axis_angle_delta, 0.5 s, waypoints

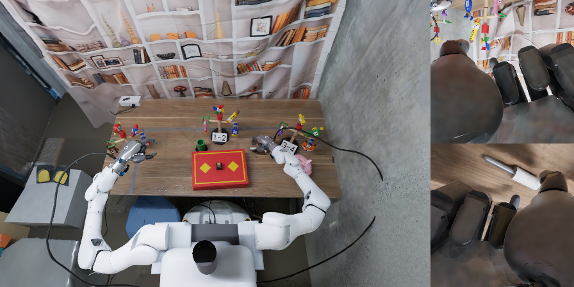R 603 -252 25, 2 36 -93, -100 8 1, 40, tips -40 -140 234, -39 -190 235, -9 -140 134, 11 -142 126, 27 -153 114. L 449 299 329, 26 -77 -58, 92 2 39, 39, tips -42 145 229, -42 194 229, -13 148 138, 9 151 137, 24 157 120. Camera -110 -33 1416, 47 2 -88, 0 -100 -2

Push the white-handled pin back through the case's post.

right position: -0.2 0.3 -1.4; rotation: -0.57 0.57 0.59 0.3; gripper: 3.8
left position: 0.0 0.0 0.0; gripper: 3.8; thumb: 0.0 0.0 0.0; index: 0.0 0.0 0.0
